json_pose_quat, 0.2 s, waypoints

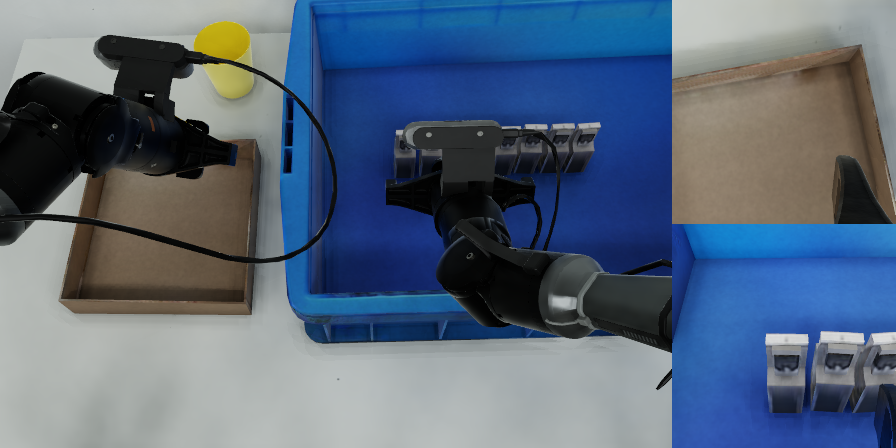R 358 -79 117, 85 0 -53, 1 -100 0, 0. L 341 199 167, 47 -7 -88, -17 -98 -1, 27. Camera -19 -1 715, 45 7 -89, 3 -100 -6
{"right": {"position": [0.358, -0.079, 0.117], "rotation": [0.000, 0.874, 0.004, 0.485], "gripper": 0.000}, "left": {"position": [0.341, 0.199, 0.167], "rotation": [0.016, 0.966, -0.086, 0.243], "gripper": 0.027}}

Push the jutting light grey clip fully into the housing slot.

{"right": {"position": [0.350, -0.112, 0.134], "rotation": [0.001, 0.867, 0.006, 0.497]}, "left": {"position": [0.341, 0.198, 0.167], "gripper": 0.028}}
